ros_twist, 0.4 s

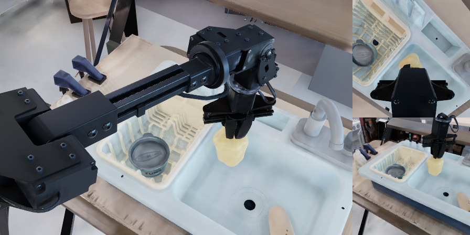R 358 -94 134, 1 1 -100, 68 -73 -1, 3. Camera 35 -209 575, 52 35 -78, 56 -83 0

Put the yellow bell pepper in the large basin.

twist: {linear: {x: 0.001, y: 0.000, z: -0.039}, angular: {x: 0.00, y: 0.00, z: 0.00}}
gripper: {position: 0.000}
